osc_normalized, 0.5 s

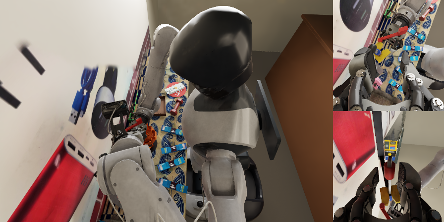R 348 113 394, 21 98 2, -98 21 0, 32. L 314 126 555, 26 -69 -68, -93 -36 1, 37. Camera 168 380 1055, 5 -57 -82, -100 -9 0

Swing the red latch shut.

[-0.017, -0.139, -0.005, 0.001, -0.002, -0.001, 0.47, -0.031, -0.384, -0.041, 0.038, 0.022, 0.044, 0.40]
